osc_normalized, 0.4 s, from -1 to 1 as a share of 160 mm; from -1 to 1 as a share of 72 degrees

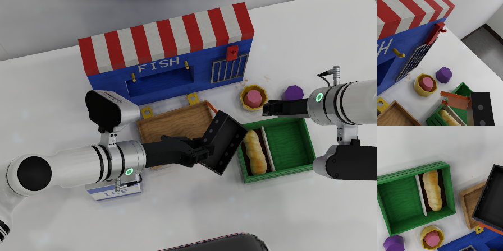R 370 -138 220, 34 28 -90, 13 93 34, 23. L 346 -3 169, 13 -82 -56, -67 -49 56, 26. Camera 99 70 1032, 32 -6 -95, -19 -98 0

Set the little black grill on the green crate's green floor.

[0.078, 0.390, 0.153, 0.072, 0.043, -0.027, 0.28, 0.129, -0.124, 0.187, -0.242, 0.192, 0.221, 0.55]
